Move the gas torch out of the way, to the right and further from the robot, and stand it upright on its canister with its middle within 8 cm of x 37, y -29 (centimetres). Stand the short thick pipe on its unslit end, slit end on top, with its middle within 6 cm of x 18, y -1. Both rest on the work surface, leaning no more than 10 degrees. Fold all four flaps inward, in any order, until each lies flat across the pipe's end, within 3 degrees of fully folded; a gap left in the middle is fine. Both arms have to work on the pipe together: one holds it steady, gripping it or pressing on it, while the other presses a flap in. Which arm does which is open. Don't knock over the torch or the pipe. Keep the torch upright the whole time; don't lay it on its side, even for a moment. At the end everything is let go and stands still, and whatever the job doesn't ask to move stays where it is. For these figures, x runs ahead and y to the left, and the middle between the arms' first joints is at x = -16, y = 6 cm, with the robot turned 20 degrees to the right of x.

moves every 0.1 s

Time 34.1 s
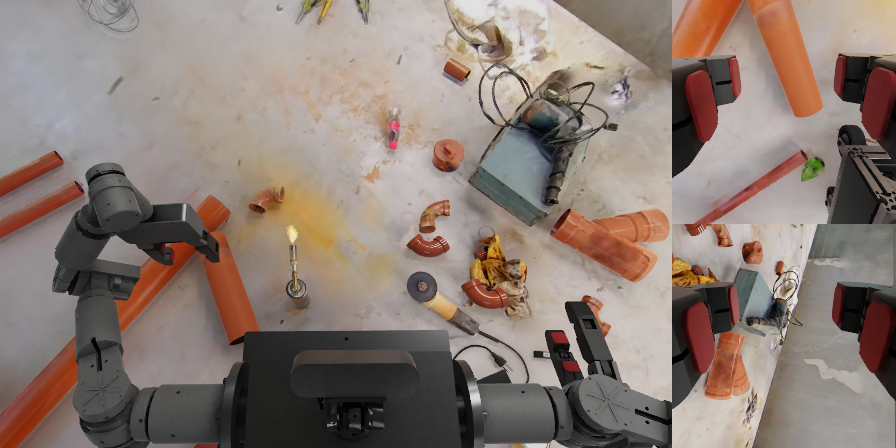C567 R631751298501534594501406534106e679686233 L399777349502600501600498501106e360714316

R496507506499498501500 L500505501499499500500
R492513514498497502500 L497510504499498500500
R486525524495495504500 L496518505499496500500e487498492
R481534532494493505500 L495524507498494500500e485498491
R478540538493491506500 L494532508497493500500
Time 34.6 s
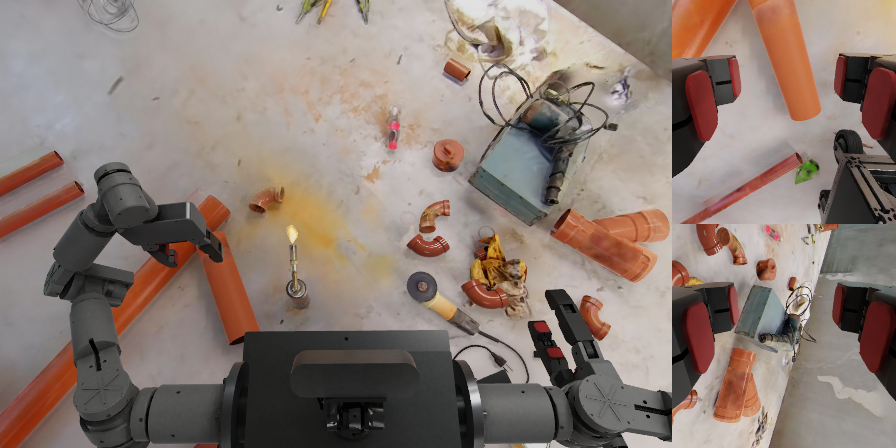C567 R625763309491541591503409542106e680690250 L399786350504600498600497507106e357715314

R476543540492490506500 L494538510497492500500
R474543540492490506500 L494541510497492501500
R473544539492490506500 L494541510497492501500
R469543537491490507500 L494542510496491500500
R467541536491490507500 L493542510496491500500
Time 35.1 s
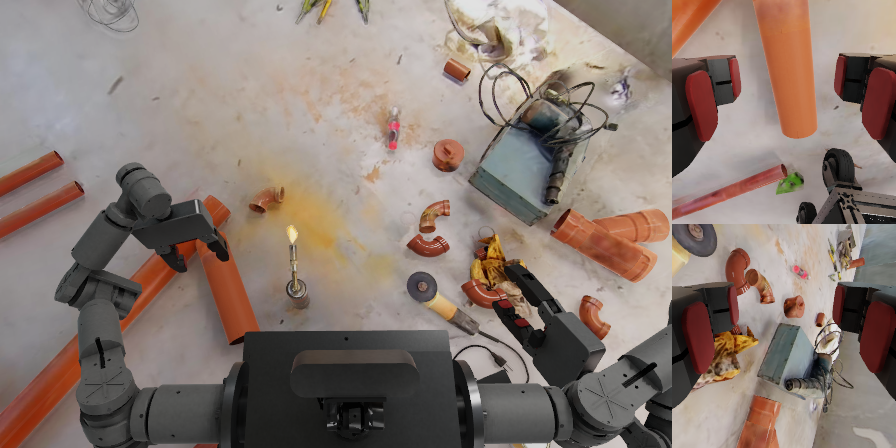C567 R612786329470551580506417555106e666703298 L397807355505600491597497523106e359724313

R463539535490491506500 L494541510496492500500
R460539532490492507500 L495541511497492500500
R454536527490492508500 L495539510497492500500
R450535522489492508500 L494537509497492500500
R445530517488493508500 L495529507497494500500
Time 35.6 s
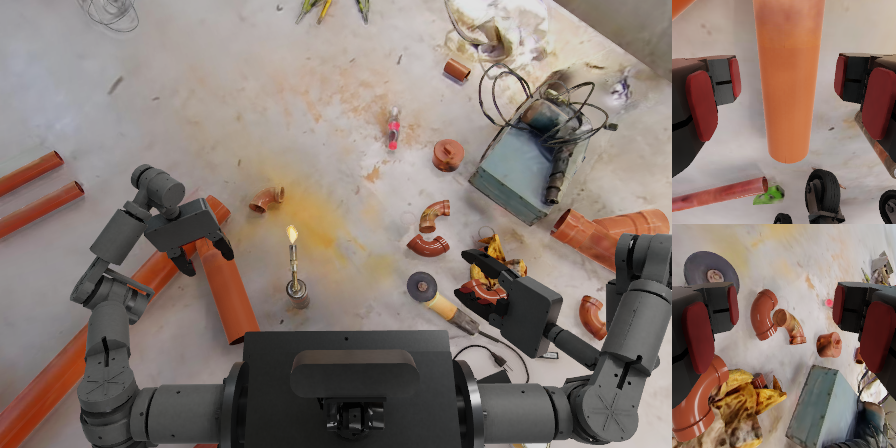C567 R590805344453560564508430571106e639691321 L395827360508599486593498537106e363729313

R443528513488494508500 L496522506498496500500
R439525506488495509500e466487512 L497514504499497501500
R438523501487496508500e469491509 L497509504
R436518497487496508500 L497504502
R435515495488497508500 L497501501
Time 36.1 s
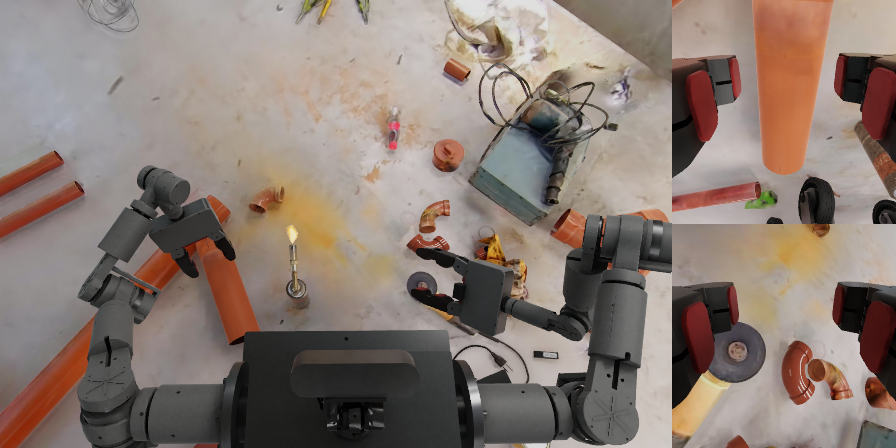C567 R559817348440564547511449585106e620685328 L395834362508598485591499541106e366730314

R436513491488497508500 L498499500
R435512488487498508500 L498499500
R435511487487498507500 L497499500
R435511487487498507500e478505503 L497499501
R436511487488498507500e482510503
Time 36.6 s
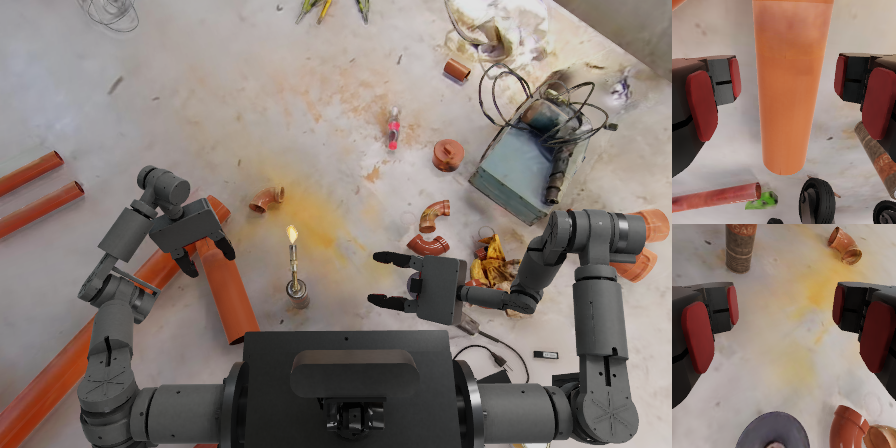C567 R527823345430564531515471594106e605686330 L395834362508599485591499541106e366730314

R436511486488498508500
R435511486487497508500
R436512486487497507500
R442510486489498506500
R449509486490498506500
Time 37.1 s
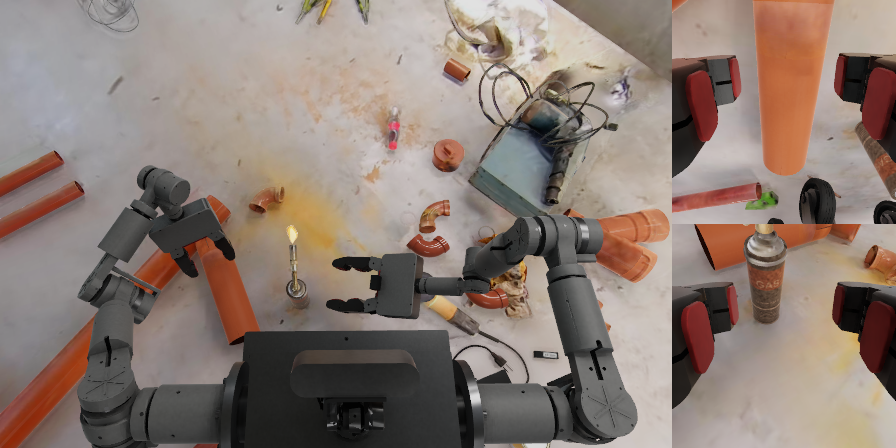C567 R495828341421559516515493599106e594694330 L395834362507599485591499541106e366730314

R465507489493498504500
R478505491495498503500
R489503493
R496501494
R500500495
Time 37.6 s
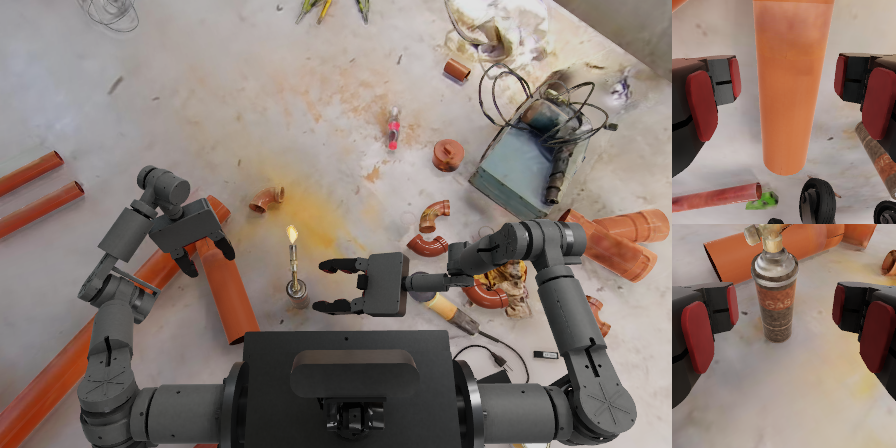C567 R487829340419557512514500599106e590698330 L395834362507599485591499541106e366730314

R500501495
R499501495
R499500496
R500500497
R500500498
hold
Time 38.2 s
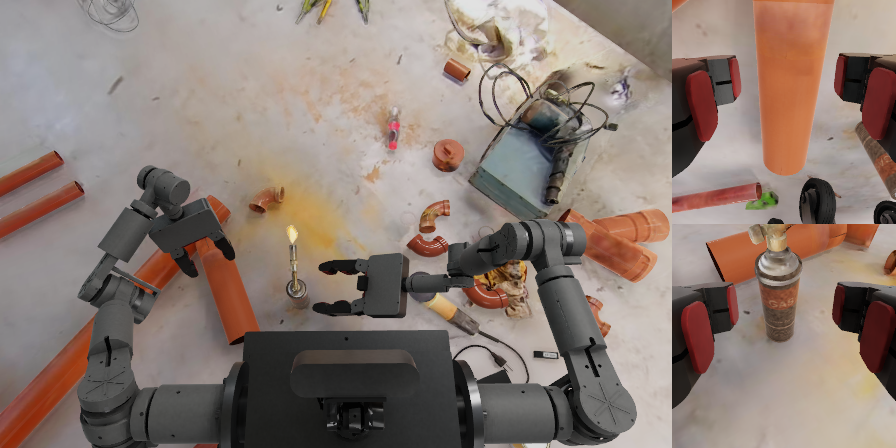C567 R487829339419557511514500599106e590699330 L395834362507599485591499541106e366731314

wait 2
R496503499 L503509496
R493505498 L505517492499499499500
R488509497 L509528486
R484512497501501499500 L511535483
R481514496 L509531483
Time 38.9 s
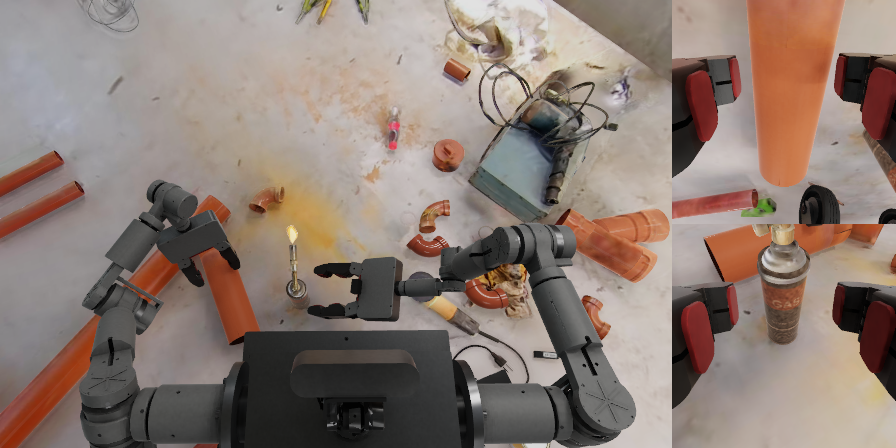C567 R482834337419558512514499599106e587703329 L398846356508598483591499542106e366737310

R480514496 L507522487
R482513497 L505515489
R484512498e499516498 L504511490
R486510500e502514499 L504510489
R487509500 L504510490
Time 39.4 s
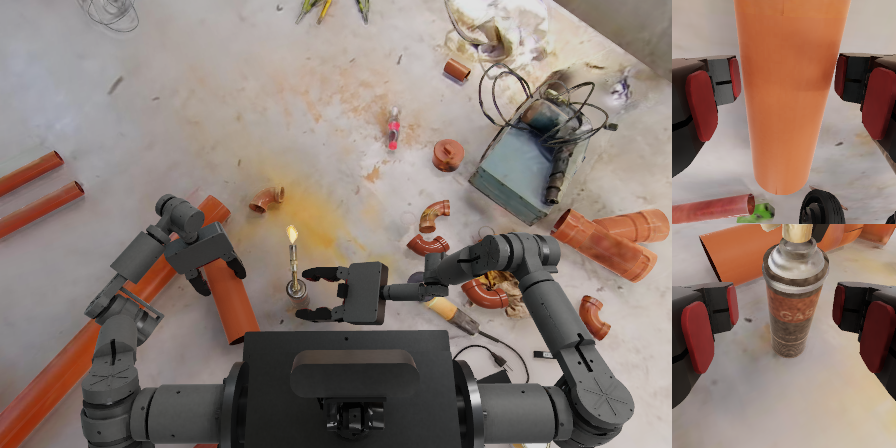C567 R473839337419557512514499599106e583710328 L401852351509598484591499542106e366742306

R488508501 L504511491
R489508501 L504511491
R488508500 L504510490
R488509500e500513498 L504511490
R489508500e502513498 L503513492
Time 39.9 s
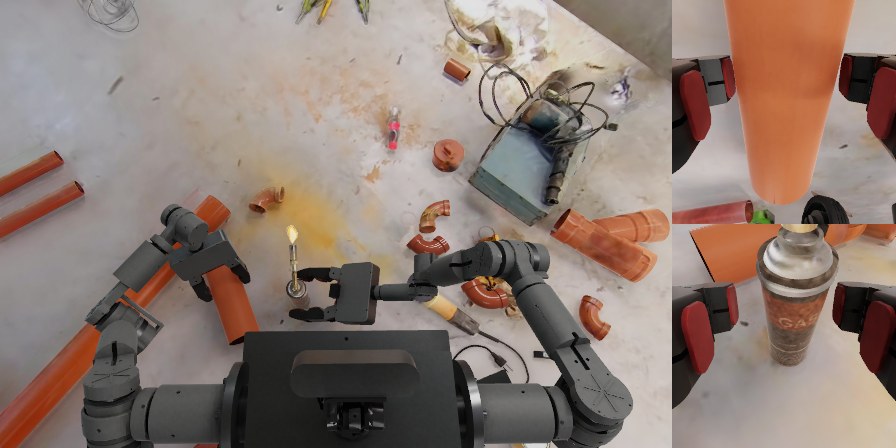C567 R466843337419557512514499599106e581715326 L403857347508599485591499541106e365746303

R489508500 L503515493
R492507501 L502515495
R494505500 L501513497
R497502500500500500460 L501507499500500500460
R499500500500500500460 L500502500500500500460
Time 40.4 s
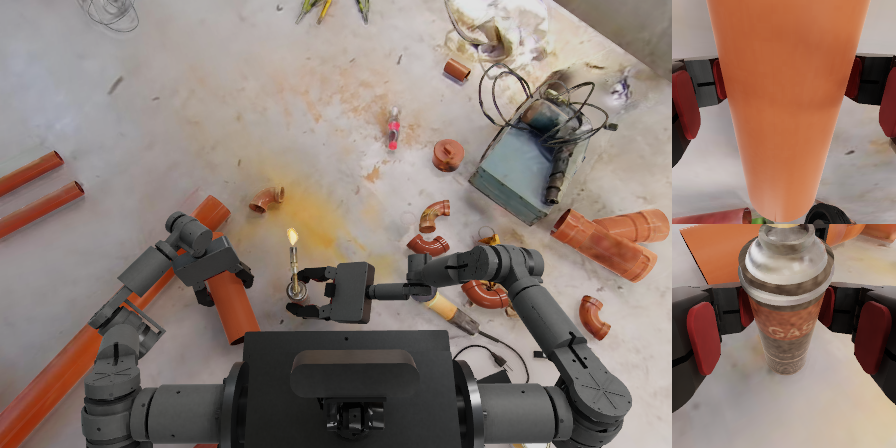C567 R464846338419558513514498599069e580719325 L404864345508598484591499541101e366748301

R500500500499500500460 L500500499500500500460
R499500500500500500460 L500500500500500500460
R500500500500500500460e504502501 L500500500500500500460
R500500500500500500464e505502501
R499499500500500500467
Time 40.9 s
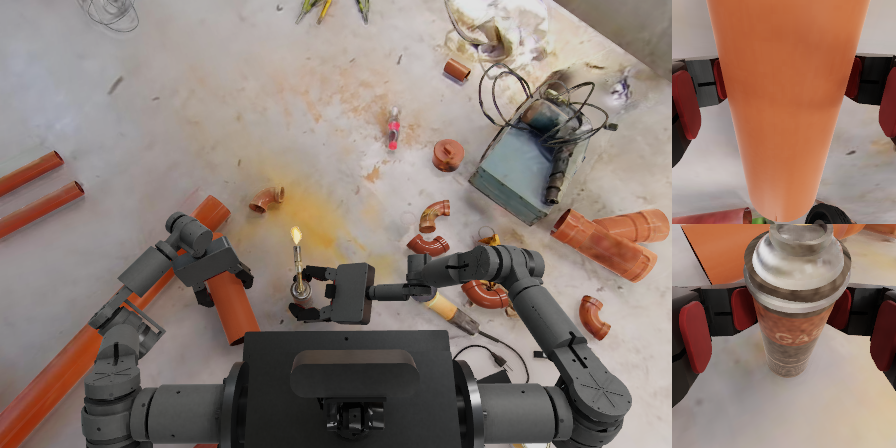C567 R464847337420558512514499599047e580719325 L404864345508598484591499541101e366748301

R500500500500500500467
R500500500500500500467
R500493500 L500492499
R500487500 L501483498
R500481501 L502472496
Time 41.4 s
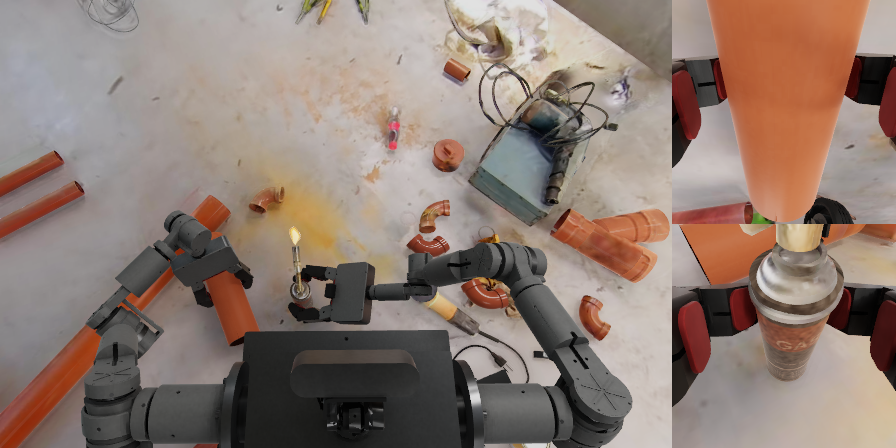C567 R464843337419558512514499599044e581716326 L404859344508598484591499541101e365747301

R500478501500500500468 L502465496
R500483501500500500471e510488506 L501473496
R500488501500500500473e511494505 L500483497
R501495501500500500474 L500492499
R500499500500500500475 L500497500
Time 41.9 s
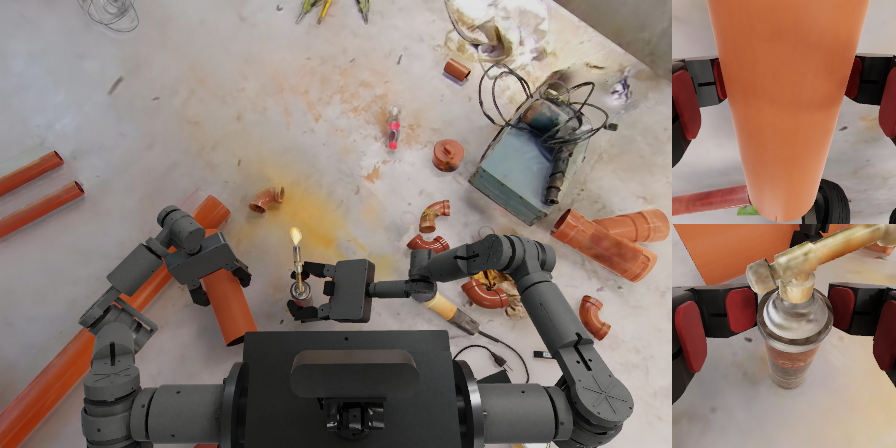C567 R463836337419557512514500599039e584711328 L404849342508598484591499541101e362745301

hold
hold
R501500501500500500540
R501500500500500500540
R500501499500500500540
R500500501500500500538
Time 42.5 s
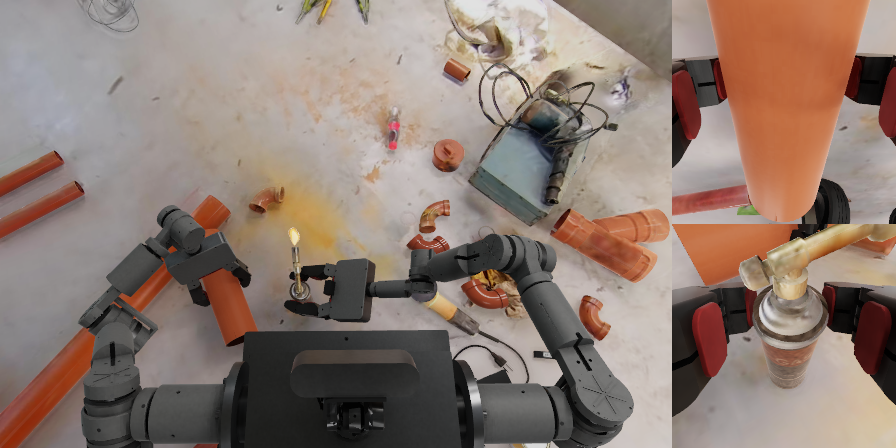C567 R463836337419558512514499599083e584711328 L404849342508598484591499541101e362745301

R500500500500500500540
R500500500500500500517
hold
R500500500500500500507
hold
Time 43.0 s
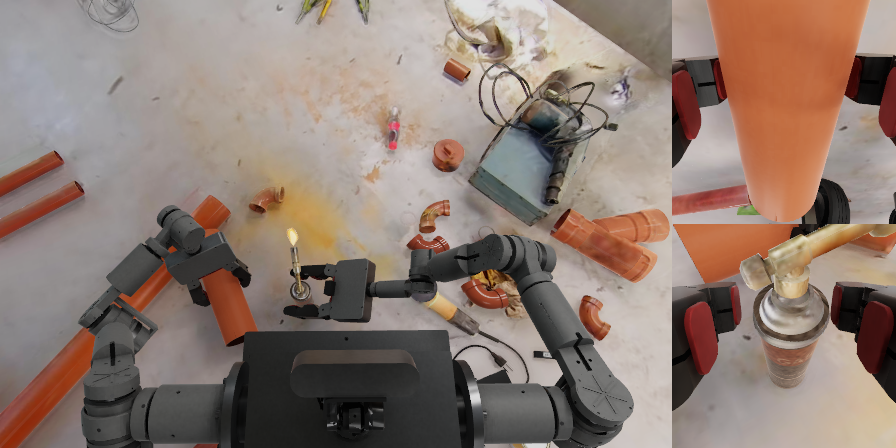C567 R464836337419558512514499599106e584712328 L404849342508598484591499541101e362745301

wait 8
R502507500
R504513501
R505517501
R507519501
R506516501
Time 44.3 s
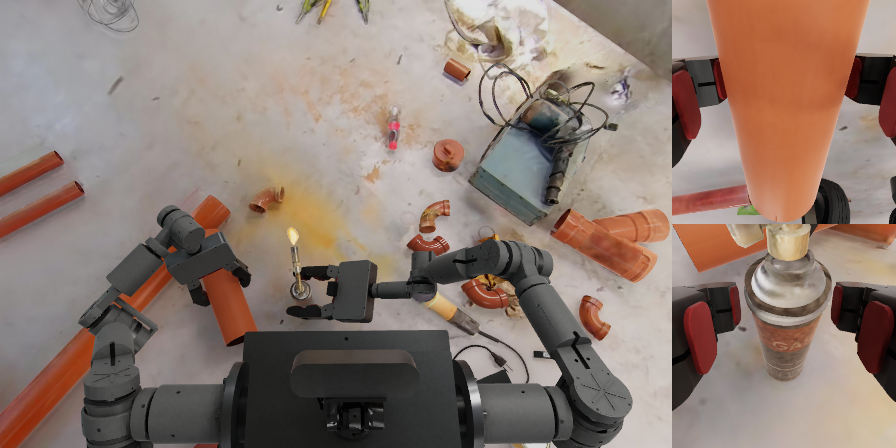C567 R466843338419557512514499599106e585717327 L404849342508598484591499541101e362745301

R504513500
R502507500500500500460e505509499
R501502499500500500460e505505500
R500500500500500500460
R500500500500500500460
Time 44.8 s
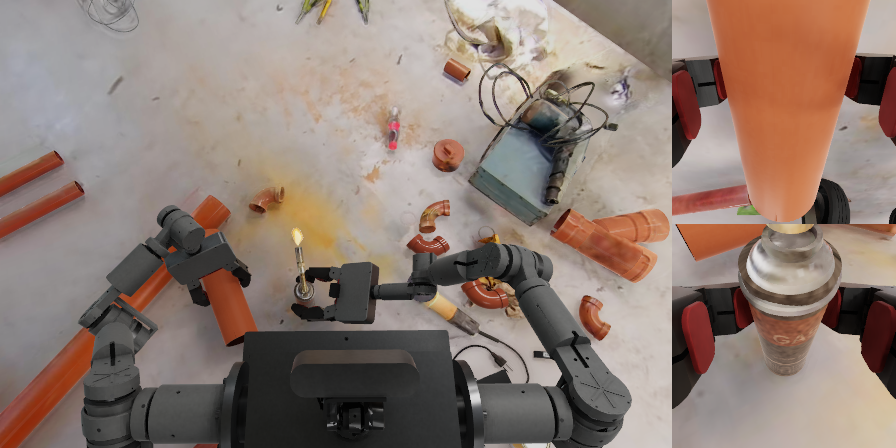C567 R467847338419558512514500599053e586720326 L404849342508598484591499541101e362745301

R500500500500499500460
R499500500500500500464
R501500500500500500468
R500499500500500500468
R499500499500500500468
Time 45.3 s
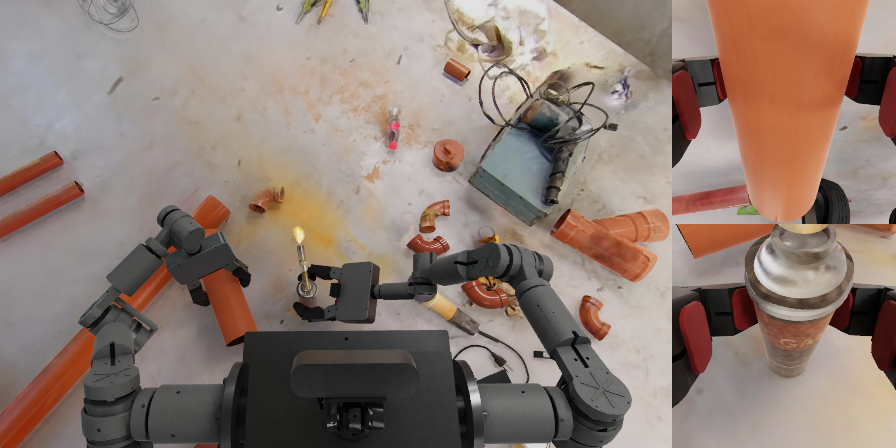C567 R468847338420558512514499599046e586719327 L404849342508598484591499541101e362745301

R500494500
R500487501
R500481501
R500478501
R500482501
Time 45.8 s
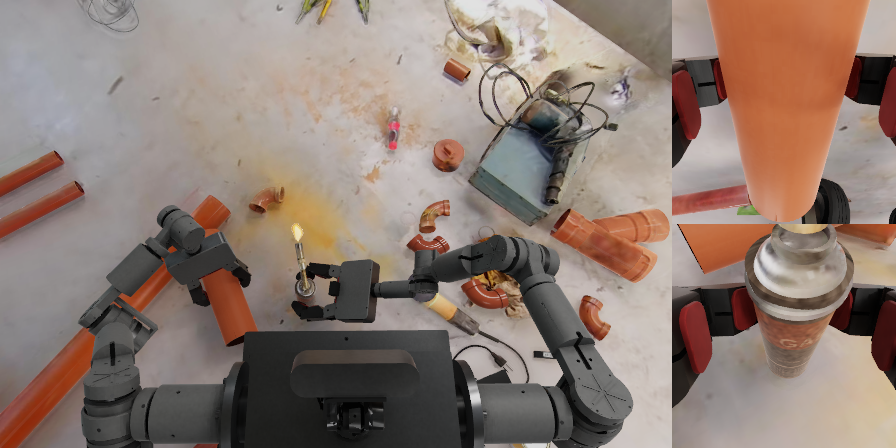C567 R467839337419558511514500599046e587714328 L404849342508598484591499541101e362745301

R500488502
R500494501
hold
Re504502501
Re504503501
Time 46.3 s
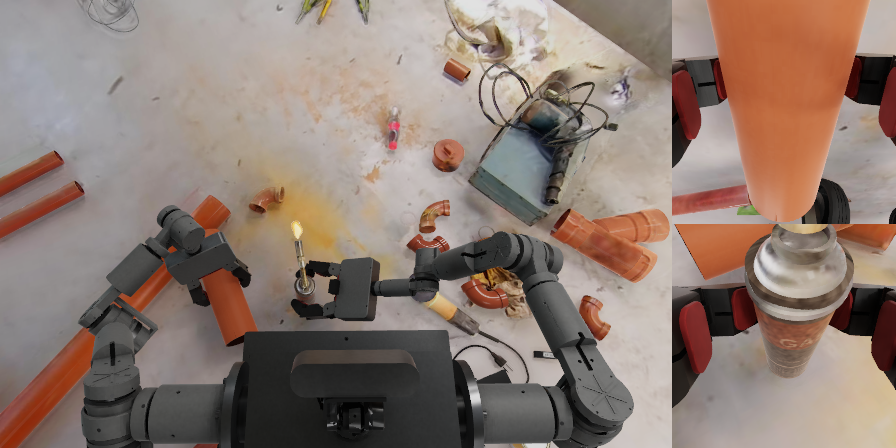C567 R467837338419558512514499599046e588711329 L404849342508598484591499541101e362745301

hold
hold
hold
hold
hold
hold
